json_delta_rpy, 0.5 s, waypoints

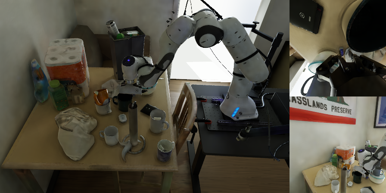R 627 -136 50, -2 -36 -93, 100 -6 0, 37. Camera 529 982 1000, 1 -75 -66, -100 -3 2

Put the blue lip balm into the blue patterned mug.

{"arm": {"position": {"x": -5.4, "y": -8.1, "z": -30.6}, "rotation": {"roll": 0.0, "pitch": -1.5, "yaw": 0.0}}}
